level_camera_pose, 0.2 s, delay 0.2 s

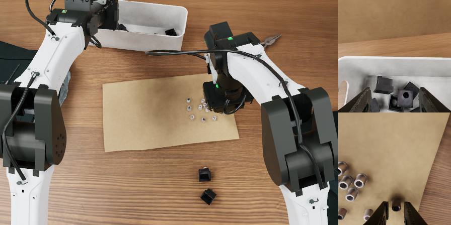R 116 886 419, 0 100 -2, 98 0 20, 18. L -174 797 652, 9 69 72, 99 0 -13, 46. Camera 910, -2 91 42, 100 2 0
R529722355500600498598500520018 L456699413509569572599500487046

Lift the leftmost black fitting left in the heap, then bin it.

R529721355500600498598500520018 L457695412509569572599500487047
